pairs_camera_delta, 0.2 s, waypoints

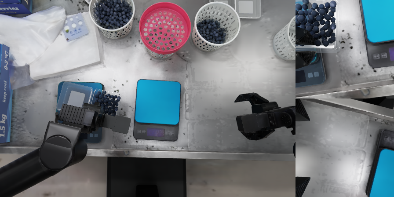R 330 65 749, -20 9 98, -17 -98 5, 103. L -181 73 777, -3 11 99, -22 97 -11, 12. Camera 878, 2 -11 -99

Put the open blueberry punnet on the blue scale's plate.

R: position x=+0 y=+0 z=+0 grip=-1 | L: position x=+26 y=+2 z=+1 rotation rx=+0.1 ry=+0.2 rz=-1.7 grip=-12
